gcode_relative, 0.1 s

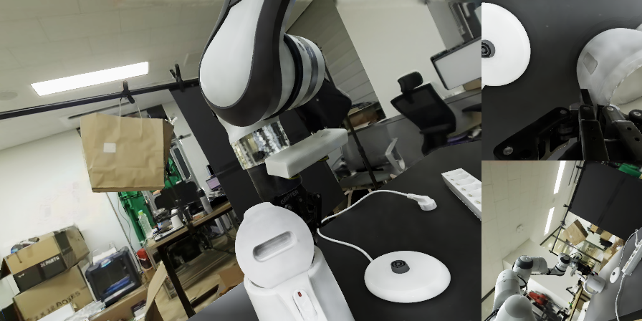R 651 326 138, 0 -1 -100, -16 99 -1, 6. Camera 307 507 326, 93 -37 0, -34 -84 -42

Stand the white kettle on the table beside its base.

G91 G1 X0.0 Y0.0 Z0.0 A0.0 B0.0 C0.0 S0.5
